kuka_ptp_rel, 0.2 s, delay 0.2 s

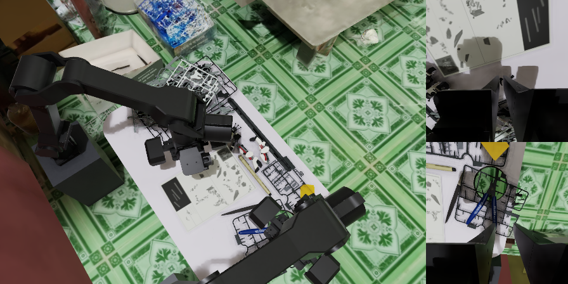R joints -5 98 78 -71 2 -12, 302 -282 109, -1 -3 -100, 12 -99 2, 25. L joints -41 108 78 -61 0 70, 260 30 53, 0 1 -100, -94 35 1, 4. Camera 141 -242 832, 22 31 -92, 81 -59 0

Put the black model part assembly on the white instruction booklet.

R: GRIP(25.5)
L: PTP_REL {A1 -2.46, A2 4.58, A3 3.37, A4 1.14, A5 0.02, A6 -2.48}
L: GRIP(0.0)
